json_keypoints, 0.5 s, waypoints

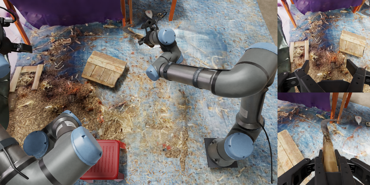R 647 -26 259, 60 34 -73, 52 -85 2, 32. L 370 530 477, 48 -1 -88, -1 -100 1, 88. Camera -152 17 1143, 44 -2 -90, 1 -100 2
{"right": {"points": [575.2, -67.3, 346.2, 633.4, -4.1, 258.5, 660.2, -48.1, 259.8]}, "left": {"points": [312.1, 530.6, 582.0, 369.2, 475.8, 477.0, 370.0, 583.4, 476.4]}}

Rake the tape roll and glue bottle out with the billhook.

{"right": {"points": [581.8, -83.9, 389.6, 672.5, -58.3, 314.7, 676.1, -78.0, 315.0]}}
